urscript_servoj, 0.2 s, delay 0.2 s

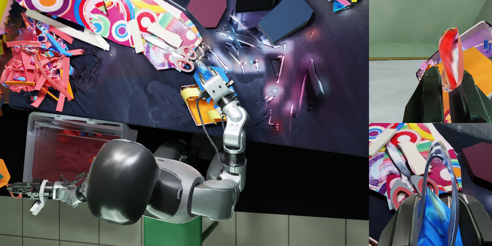R joints -17 -5 1 -26 -5 36 45, 309 -41 125, 69 68 -26, 70 -71 -2, 25. L joints 6 26 129 49 -97 46 -38, -154 529 171, -2 89 45, -25 -44 86, 6. Camera 181 -173 934, -4 21 -98, 16 -96 -21
servoj([-0.2896, -0.0870, 0.0093, -0.4616, -0.0837, 0.6343, 0.7900]) # right
rq_move(177) # right
servoj([0.1003, 0.4458, 2.2489, 0.8557, -1.6884, 0.8043, -0.6662]) # left
rq_move(238) # left

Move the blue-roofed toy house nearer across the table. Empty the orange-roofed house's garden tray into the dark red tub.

servoj([-0.2835, -0.0898, 0.0059, -0.4748, -0.0807, 0.6406, 0.7946]) # right
rq_move(54) # right
servoj([0.0419, 0.3860, 2.1676, 0.6603, -1.4440, 0.4709, -0.7505]) # left
rq_move(255) # left
